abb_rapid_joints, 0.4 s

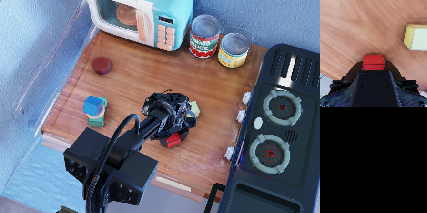R joints -5 16 28 1 45 -47, 298 -21 24, -1 0 -100, 66 -75 -1, 31. Camera -12 -122 846, 40 17 -90, 38 -92 0
MoveAbsJ [-4.5,16.4,27.9,1.0,44.6,-47.3], vmax, fine, tool0;
g_MoveTo 30.5;

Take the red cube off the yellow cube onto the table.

g_MoveTo 51.8;
